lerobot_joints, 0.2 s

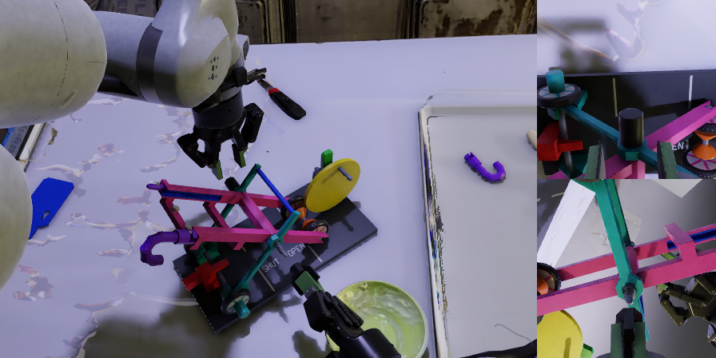R joints -43 70 53 -158 146 99 1, 369 58 126, 79 62 -1, -32 42 85, 6. L joints -9 10 -4 -121 2 130 -50, 548 192 182, -2 3 -100, 61 -79 -4, 36. Camera -8 13 846, 62 13 -78, 9 -99 -9
{"right_j1.pos": -43.3, "right_j2.pos": 70.1, "right_j3.pos": 52.7, "right_j4.pos": -158.3, "right_j5.pos": 145.8, "right_j6.pos": 99.5, "right_j7.pos": 1.0, "right_grip.pos": 7, "left_j1.pos": -8.5, "left_j2.pos": 10.3, "left_j3.pos": -3.8, "left_j4.pos": -121.1, "left_j5.pos": 1.9, "left_j6.pos": 129.6, "left_j7.pos": -50.2, "left_grip.pos": 42}

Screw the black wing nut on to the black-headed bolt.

{"right_j1.pos": -42.8, "right_j2.pos": 70.5, "right_j3.pos": 53.2, "right_j4.pos": -157.4, "right_j5.pos": 146.4, "right_j6.pos": 99.7, "right_j7.pos": 0.9, "right_grip.pos": 0, "left_j1.pos": -8.6, "left_j2.pos": 12.6, "left_j3.pos": -3.7, "left_j4.pos": -122.5, "left_j5.pos": 2.2, "left_j6.pos": 133.3, "left_j7.pos": -50.5, "left_grip.pos": 41}
